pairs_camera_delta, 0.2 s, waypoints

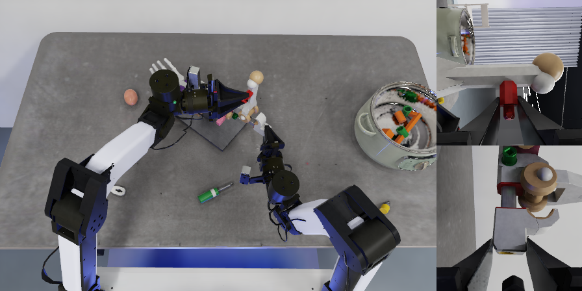R 132 -36 885, -10 -89 43, 0 -44 -90, 30. L 60 -111 772, 100 -8 4, 1 -42 -91, 16. Camera 928, 2 -43 -90

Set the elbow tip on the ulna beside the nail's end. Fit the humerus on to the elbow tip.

R: position x=-4 y=-2 z=+1 rotation rx=+0.0 ry=-0.1 rz=-0.2 grip=-30 | L: position x=+0 y=+0 z=+0 grip=-16
